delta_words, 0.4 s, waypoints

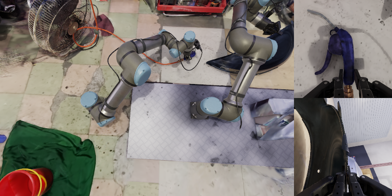R 981 803 710, 79 5 -62, -5 -99 -15, 6. L 348 1024 650, 23 97 9, 42 -2 -91, 28. Camera 1067, 0 96 26, 100 0 0

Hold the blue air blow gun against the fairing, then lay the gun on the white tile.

R down 7 tipaway 0 close 5 L left 1 down 5 cw 1 close 28
